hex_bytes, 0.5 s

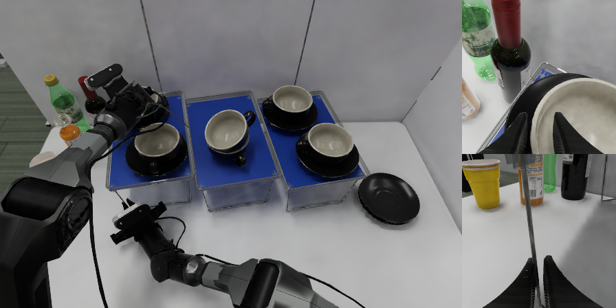R -274 695 369, -63 17 75, 77 0 64, 6. L -286 528 568, -45 64 63, 76 -10 64, 21. Camera 732, 0 79 61, 100 0 0

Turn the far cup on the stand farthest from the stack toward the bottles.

7FB7FE80080E8097F4FFF7F98037F5800800800C91
